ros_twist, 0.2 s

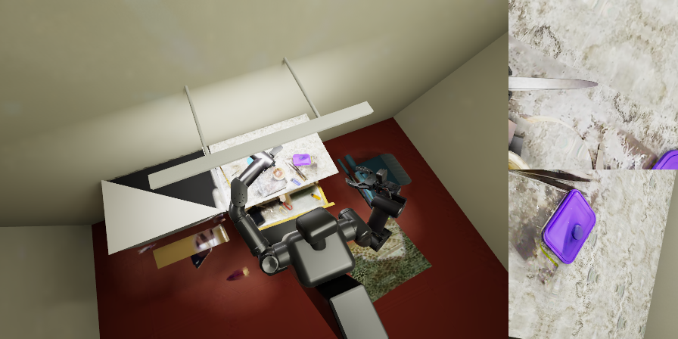R 264 -441 216, 74 31 -60, 40 -92 1, 103. L 531 -25 80, 16 -30 -94, -88 -47 0, 11. Camera 180 234 1223, 28 -10 -95, -32 -95 0

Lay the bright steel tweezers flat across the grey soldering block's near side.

right_twist: {linear: {x: 0.000, y: 0.000, z: 0.000}, angular: {x: 0.00, y: 0.00, z: 0.00}}
right_gripper: {position: 0.103}
left_twist: {linear: {x: 0.000, y: 0.001, z: 0.002}, angular: {x: 0.00, y: 0.00, z: 0.00}}
left_gripper: {position: 0.000}
